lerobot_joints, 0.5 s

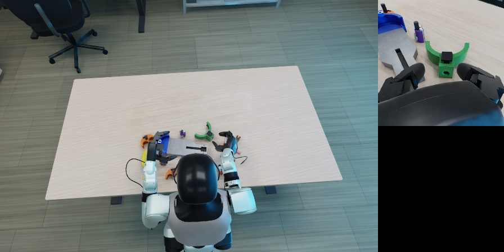R joints -23 -3 -1 0 -13 42 -23, 356 -121 87, 60 67 -44, 75 -66 1, 47, tips -13 54 127, -14 110 126, -47 42 55. L joints -6 16 8 -34 -2 20 -6, 276 103 224, 29 -96 -5, 88 25 40, 94, tips 19 25 124, 20 135 130, 46 40 54. Camera -112 27 1105, 47 -1 -88, -5 -100 -2
{"right_j1.pos": -23.5, "right_j2.pos": -3.0, "right_j3.pos": -0.6, "right_j4.pos": 0.2, "right_j5.pos": -12.6, "right_j6.pos": 41.6, "right_j7.pos": -22.8, "right_grip.pos": 49, "right_thumb_x.pos": -12.9, "right_thumb_y.pos": 54.1, "right_thumb_z.pos": 127.4, "right_index_x.pos": -13.7, "right_index_y.pos": 110.4, "right_index_z.pos": 126.1, "right_middle_x.pos": -46.9, "right_middle_y.pos": 42.4, "right_middle_z.pos": 55.5, "left_j1.pos": -6.2, "left_j2.pos": 16.0, "left_j3.pos": 8.1, "left_j4.pos": -34.5, "left_j5.pos": -2.0, "left_j6.pos": 20.3, "left_j7.pos": -6.1, "left_grip.pos": 100, "left_thumb_x.pos": 18.7, "left_thumb_y.pos": 25.0, "left_thumb_z.pos": 124.1, "left_index_x.pos": 20.3, "left_index_y.pos": 135.5, "left_index_z.pos": 130.0, "left_middle_x.pos": 45.8, "left_middle_y.pos": 39.6, "left_middle_z.pos": 54.2}

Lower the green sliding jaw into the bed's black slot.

{"right_j1.pos": -27.3, "right_j2.pos": -1.4, "right_j3.pos": -1.8, "right_j4.pos": 7.7, "right_j5.pos": -13.6, "right_j6.pos": 41.5, "right_j7.pos": -27.2, "right_grip.pos": 46, "right_thumb_x.pos": -12.9, "right_thumb_y.pos": 53.7, "right_thumb_z.pos": 127.4, "right_index_x.pos": -13.8, "right_index_y.pos": 110.7, "right_index_z.pos": 126.1, "right_middle_x.pos": -46.9, "right_middle_y.pos": 42.4, "right_middle_z.pos": 55.5, "left_j1.pos": -6.2, "left_j2.pos": 16.0, "left_j3.pos": 8.1, "left_j4.pos": -34.5, "left_j5.pos": -2.0, "left_j6.pos": 20.3, "left_j7.pos": -6.1, "left_grip.pos": 100, "left_thumb_x.pos": 18.7, "left_thumb_y.pos": 25.0, "left_thumb_z.pos": 124.1, "left_index_x.pos": 20.3, "left_index_y.pos": 135.5, "left_index_z.pos": 130.0, "left_middle_x.pos": 45.8, "left_middle_y.pos": 39.6, "left_middle_z.pos": 54.2}
